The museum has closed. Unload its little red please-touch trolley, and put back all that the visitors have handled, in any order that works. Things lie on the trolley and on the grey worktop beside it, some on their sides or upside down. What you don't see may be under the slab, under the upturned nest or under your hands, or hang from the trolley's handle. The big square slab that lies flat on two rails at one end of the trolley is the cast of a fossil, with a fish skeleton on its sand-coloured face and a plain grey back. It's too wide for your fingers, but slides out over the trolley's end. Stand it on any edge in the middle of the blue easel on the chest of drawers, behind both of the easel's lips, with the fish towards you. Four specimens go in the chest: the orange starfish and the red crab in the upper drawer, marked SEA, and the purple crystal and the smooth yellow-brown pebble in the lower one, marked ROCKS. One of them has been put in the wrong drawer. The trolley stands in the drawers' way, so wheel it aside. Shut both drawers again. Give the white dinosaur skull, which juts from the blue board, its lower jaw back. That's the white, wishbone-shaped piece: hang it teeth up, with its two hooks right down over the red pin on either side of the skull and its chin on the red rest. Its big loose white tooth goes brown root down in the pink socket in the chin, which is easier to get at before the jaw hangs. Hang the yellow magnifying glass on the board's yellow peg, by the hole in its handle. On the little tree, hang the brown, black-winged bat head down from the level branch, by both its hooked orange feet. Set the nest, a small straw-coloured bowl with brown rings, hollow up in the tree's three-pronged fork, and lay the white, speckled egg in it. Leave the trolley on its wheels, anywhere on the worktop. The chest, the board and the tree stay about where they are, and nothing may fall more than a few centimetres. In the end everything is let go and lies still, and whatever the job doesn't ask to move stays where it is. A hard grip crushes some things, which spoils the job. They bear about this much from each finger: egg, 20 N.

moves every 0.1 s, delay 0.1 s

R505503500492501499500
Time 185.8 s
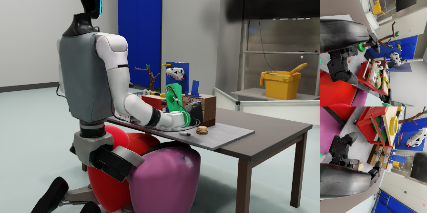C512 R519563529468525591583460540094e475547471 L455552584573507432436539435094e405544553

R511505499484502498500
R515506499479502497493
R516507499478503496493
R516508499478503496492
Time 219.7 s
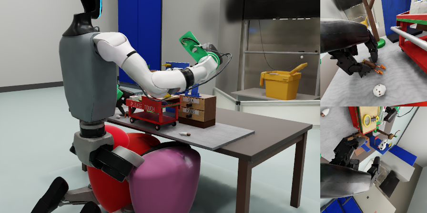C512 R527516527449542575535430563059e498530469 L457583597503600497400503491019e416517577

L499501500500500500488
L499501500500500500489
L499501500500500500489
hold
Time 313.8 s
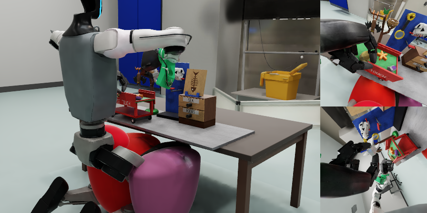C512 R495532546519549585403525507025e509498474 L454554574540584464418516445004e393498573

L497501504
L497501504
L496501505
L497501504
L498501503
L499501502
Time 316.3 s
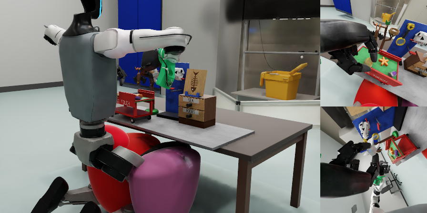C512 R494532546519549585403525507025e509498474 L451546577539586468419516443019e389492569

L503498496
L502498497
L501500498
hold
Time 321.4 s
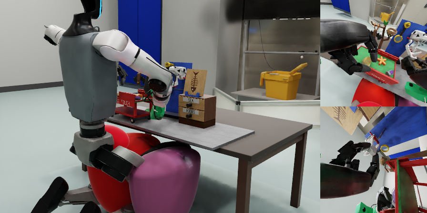C512 R503548571560492580420502560025e499529496 L452546576540585467419516444019e390492569

R510496507
R510497507
R511497507
R509498505
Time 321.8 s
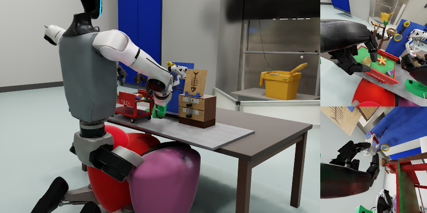C512 R505548573560492580420502560025e498529498 L452546576540585467419516444019e390492569

R507499502
R506499501
R505499500
R505500500
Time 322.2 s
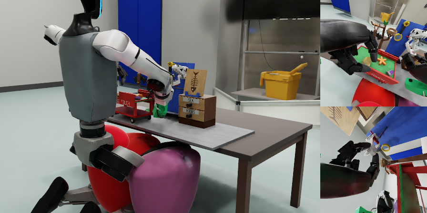C512 R505547574560491580420501560025e497529499 L452546576540585467419516444019e390492569

R505500500
R505500500
R504500500
R503500500
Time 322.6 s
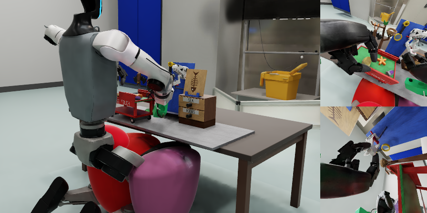C512 R505547574560492580420501560025e497529499 L452546576540585467419516444019e390492569

R503500500
R502500500
R502501499
R502501499
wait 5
R501502499
R501504499500501500490
R502505499
R502506500500501501490
R502508499
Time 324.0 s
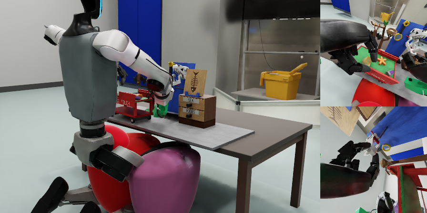C512 R506547574560490579420500561025e497529499 L452546576540585467419516444019e390492569

R501509499500502501490
R501509498
R501508499
R501509498497500502490
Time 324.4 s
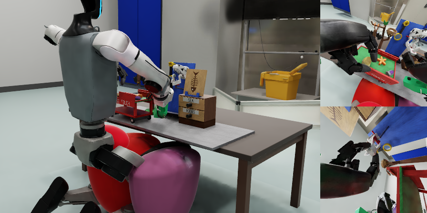C512 R506547575561487578421499561025e495531500 L452546576540585467419516444019e390492569

R500509498497500502490
R500509498496500502490
R500508499496501502490
R500509498496501501490
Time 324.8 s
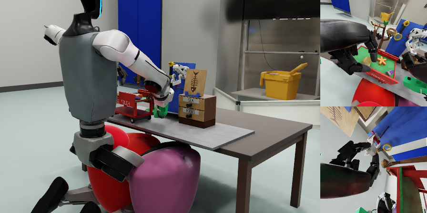C512 R506547575561488578421499561025e495531500 L452546576540585467419516444019e390492569

R500509498496500501490
R500509498496500501490
R500508498497500501490
R500508498497500501490
R500508498497500501490
R500508498496500501490
R500508499496500501490
R499507499497500501490
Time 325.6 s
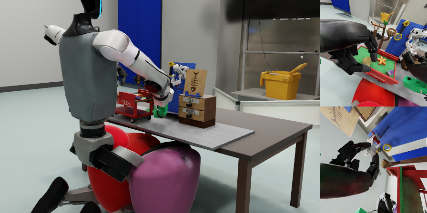C512 R506547575561488578421498562025e495531500 L452546576540585467419516444019e390492569

R499506499497500500490
R499505499497500500490
R498504499497500500490
R498504499497500500490
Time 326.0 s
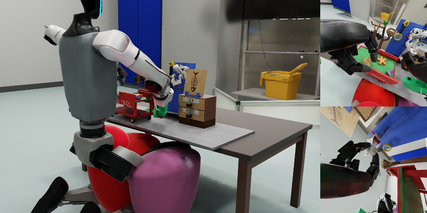C512 R506547575562489578422498562025e495531500 L452546576540585467419516444019e390492569

R498503499497499500490
R498502499
R497502498
R496501498
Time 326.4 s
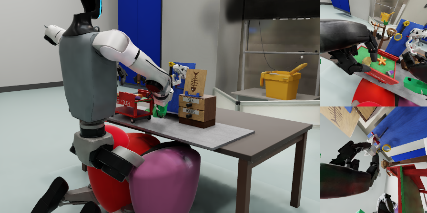C512 R506547574562491578422498562025e496530499 L452546576540585467419516444019e390492569

R495501497
R494501497
R493500498
R491498498
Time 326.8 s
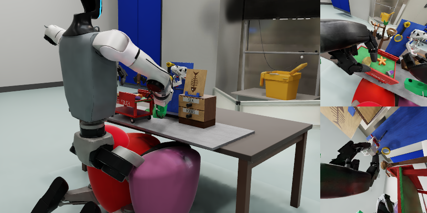C512 R507548573564493577423499564025e497530498 L452546576540585467419516444019e390492569

R492498499501497498490
R493497500501497498490
R494497501501497498490
R491497502501496499490
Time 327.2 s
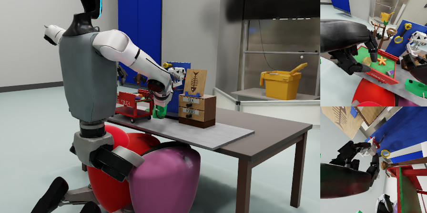C512 R507548572565493576424500565025e497530497 L452546576540585467419516444019e390492569

R491497502501496499490
R492497502501496499490
R494497502501497499490
R495498502
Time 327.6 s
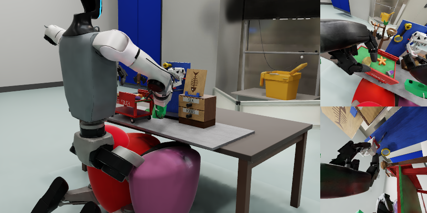C512 R506548572564493576424500565025e498529497 L452546576540585467419516444019e390492569

R495498501
R496498501
R496498501
R498498501
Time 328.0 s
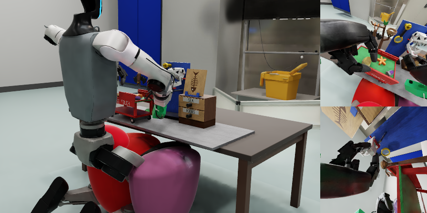C512 R506548572564493577423500564025e498529497 L452546576540585467419516444019e390492569

R498499501
hold
hold
hold
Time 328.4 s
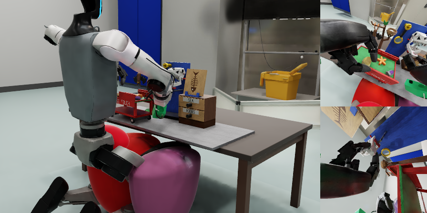C512 R506548572564492577423500564025e498529497 L452546576540585467419516444019e390492569

hold
hold
hold
hold
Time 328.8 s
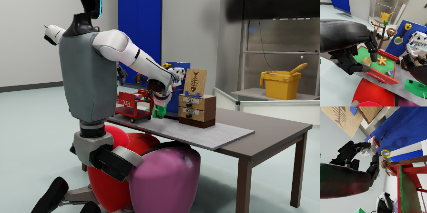C512 R506548572563492577423500564025e498529497 L452546576540585467419516444019e390492569

hold
hold
hold
hold
